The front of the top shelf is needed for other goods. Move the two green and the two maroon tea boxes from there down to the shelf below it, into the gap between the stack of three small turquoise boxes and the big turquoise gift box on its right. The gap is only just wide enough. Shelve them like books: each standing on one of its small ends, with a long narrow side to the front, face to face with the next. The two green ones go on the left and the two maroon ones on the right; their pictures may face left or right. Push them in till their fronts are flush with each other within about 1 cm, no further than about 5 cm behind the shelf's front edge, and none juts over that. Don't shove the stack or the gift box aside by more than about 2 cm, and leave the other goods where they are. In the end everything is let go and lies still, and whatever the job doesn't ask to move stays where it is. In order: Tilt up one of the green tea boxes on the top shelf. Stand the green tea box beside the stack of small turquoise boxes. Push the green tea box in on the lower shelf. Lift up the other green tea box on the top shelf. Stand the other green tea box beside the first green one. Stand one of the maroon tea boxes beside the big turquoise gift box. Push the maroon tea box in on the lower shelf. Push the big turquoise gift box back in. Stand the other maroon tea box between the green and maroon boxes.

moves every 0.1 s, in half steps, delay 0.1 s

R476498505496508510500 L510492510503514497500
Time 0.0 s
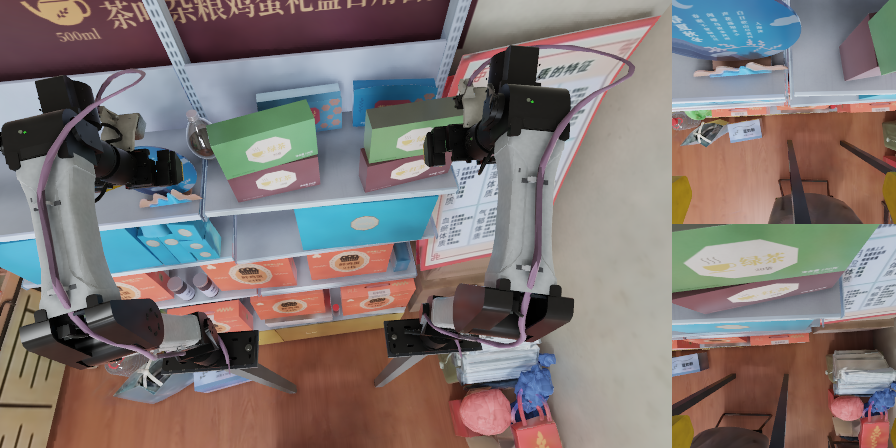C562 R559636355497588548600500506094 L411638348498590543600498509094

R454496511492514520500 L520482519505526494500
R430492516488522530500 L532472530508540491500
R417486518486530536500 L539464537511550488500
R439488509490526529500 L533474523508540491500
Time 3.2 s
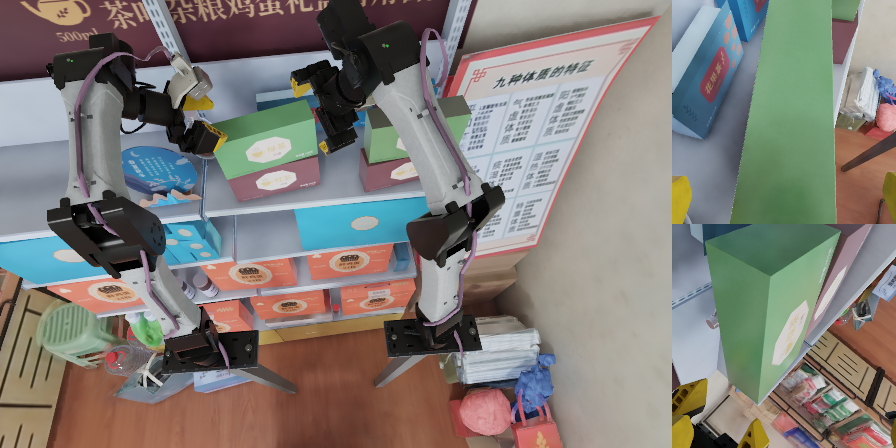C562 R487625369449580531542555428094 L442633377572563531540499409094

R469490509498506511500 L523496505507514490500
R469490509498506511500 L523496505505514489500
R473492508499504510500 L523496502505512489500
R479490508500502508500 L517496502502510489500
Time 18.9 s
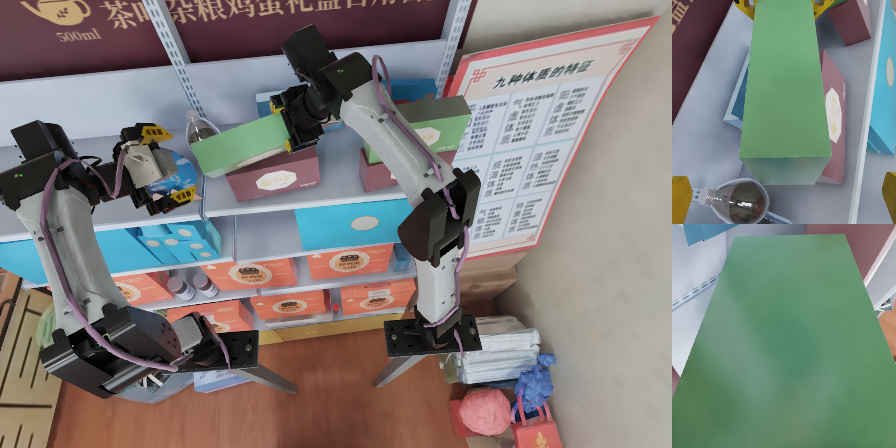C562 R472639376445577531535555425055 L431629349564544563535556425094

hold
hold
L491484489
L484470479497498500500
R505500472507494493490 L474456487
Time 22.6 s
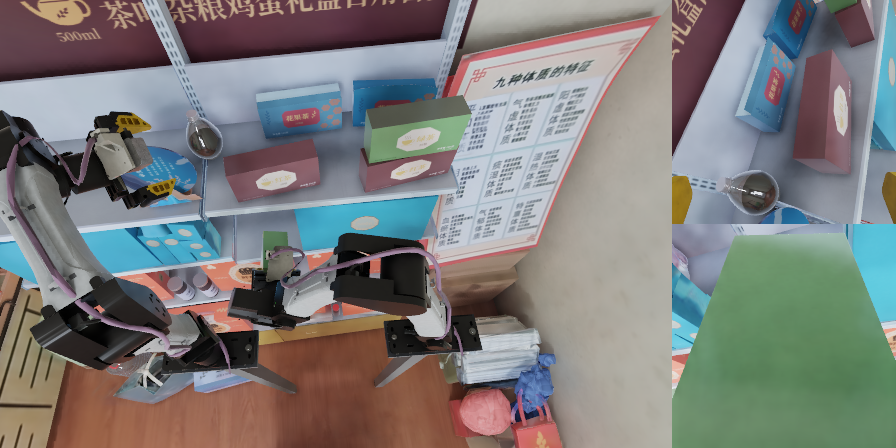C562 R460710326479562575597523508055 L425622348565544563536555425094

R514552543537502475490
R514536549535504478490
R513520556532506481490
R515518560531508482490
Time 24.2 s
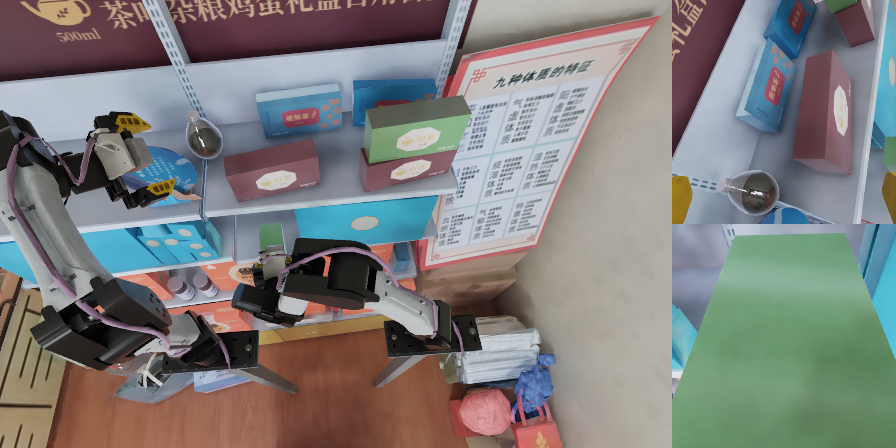C562 R457724339482547587598506517055 L425622348565543563535556425094

R526510516514512488490
R527508515511510488490
R520500511510508490490
R512494508507506496490
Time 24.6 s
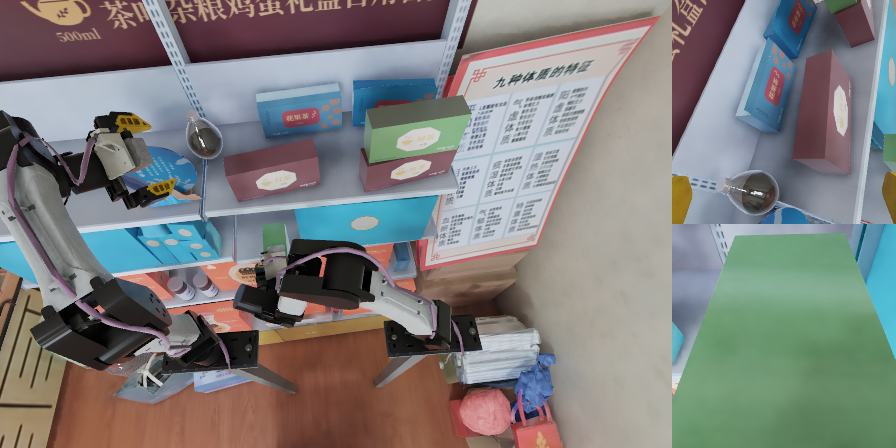C562 R459725341486545588599503514055 L425622348565543563536555425094

R507496504504502496490
R504500501
R504502498
R504504498
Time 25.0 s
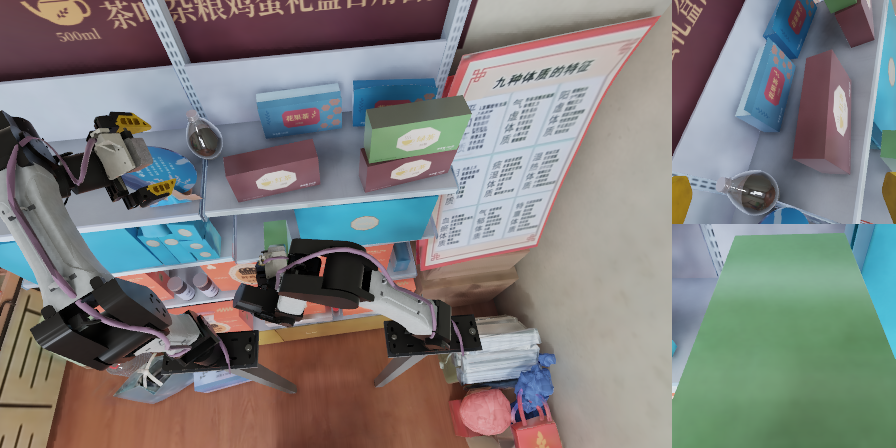C562 R460724342489542590599501512055 L425622348565544563536555425094

R501504499
R501504499
R501504499
R501504499
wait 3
R475502512
R448500526
R432496532
R418492532
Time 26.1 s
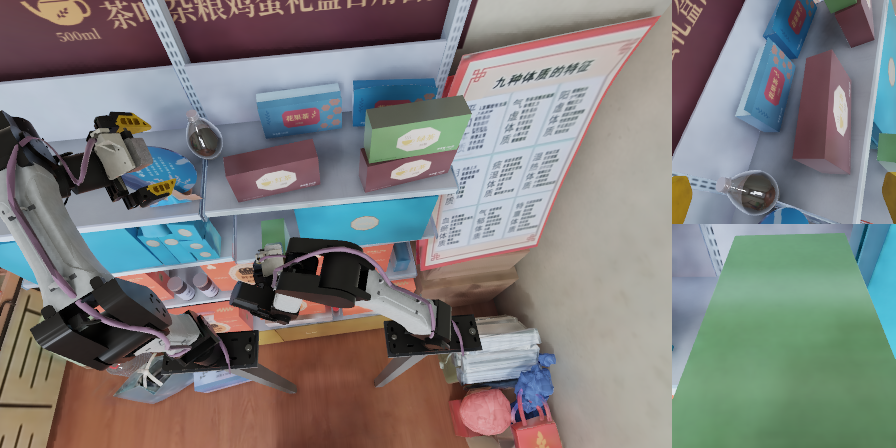C562 R456725344490542590599499511055 L425622348565544563536555425094

R415496527
R410502525
R412506524494498497490
R413504525494498497490
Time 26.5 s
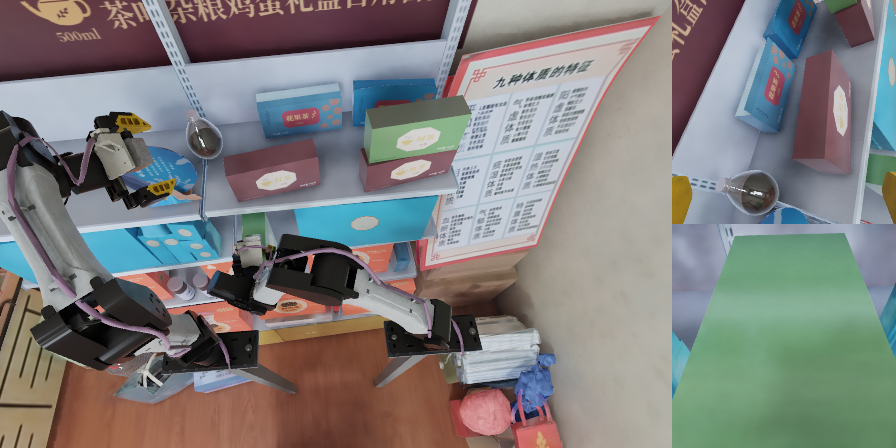C562 R442724350490540591599501510055 L425622348565544563536555425094

R417504524494498497490
R419504525494496497490
R419504525494496497490
R441504516496496496490
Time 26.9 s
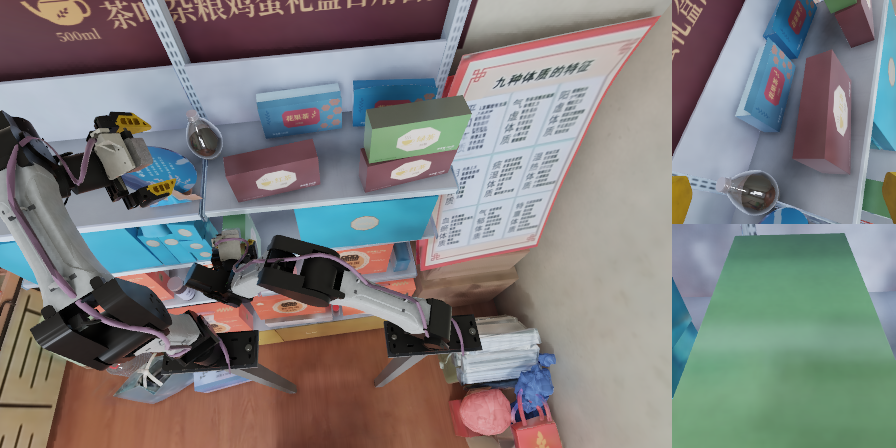C562 R430724354490540591600501510055 L425622348565544563536555425094

R447504513496496496490
R451502511496496496490
R456502508
R462498508
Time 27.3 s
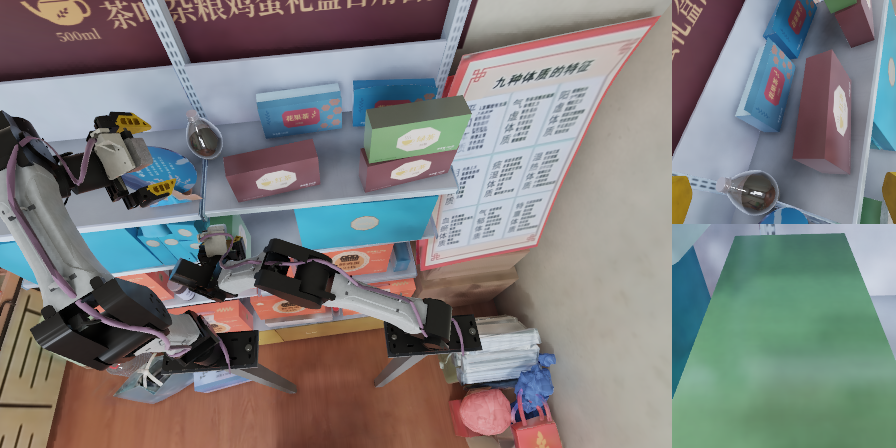C562 R420725357491541591599500510055 L425622348565544563536555425094

R465498508
R466496507
R472502509
R479508508
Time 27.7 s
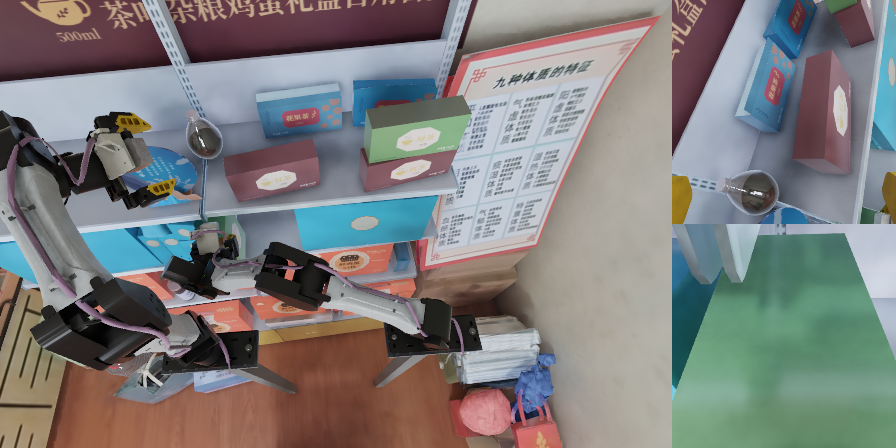C562 R416725359491541591599499510055 L425622348565544563536555425094

R478512509
R482508505
R484506502496496504490
R484504499496496504490
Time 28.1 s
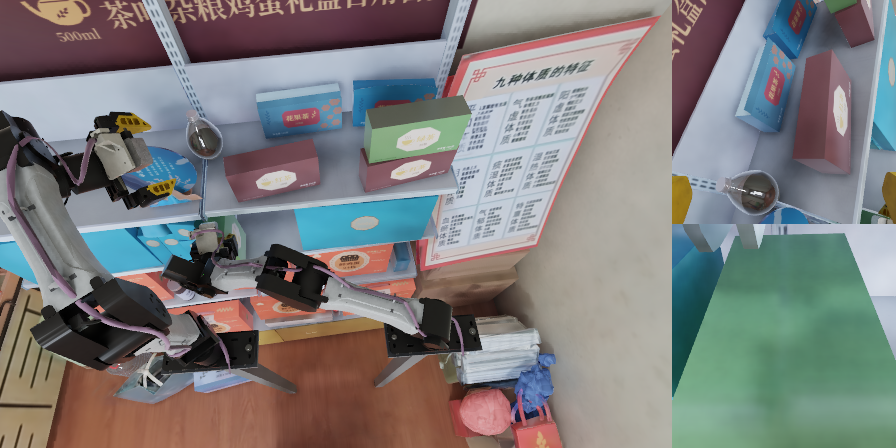C562 R415728360492542591599497510055 L425622348565544563536555425094

R482506499497496506490
R484510499497496506490
R484506499497496506490
R484498499497498509490
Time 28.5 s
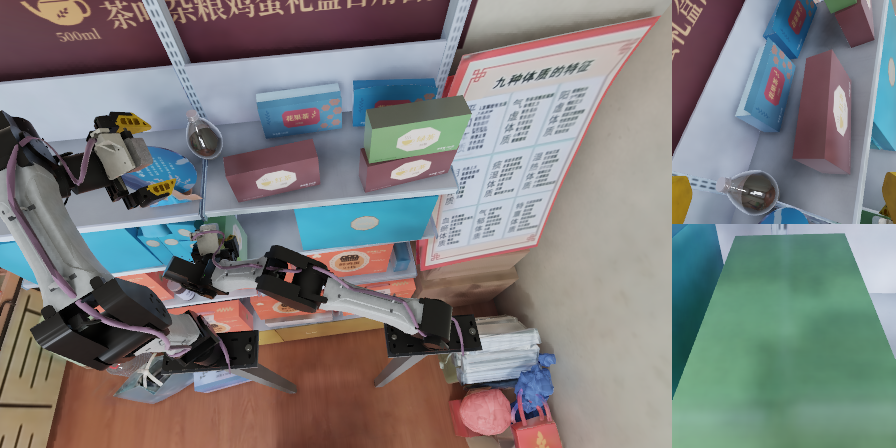C562 R415730360492542590599496510055 L425622348565544563536555425094

R484496499497498509490
R484496499497498509490
R484496499497496509490
R484496499497496509490
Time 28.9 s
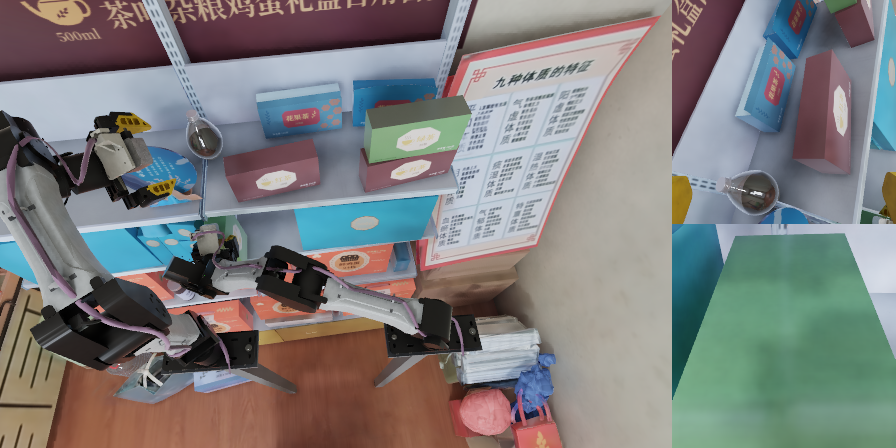C562 R415730360492542590599496510055 L425622348565544563536555425094

R484496499499498507490
R487498499497498506490
R490498499
R499498499
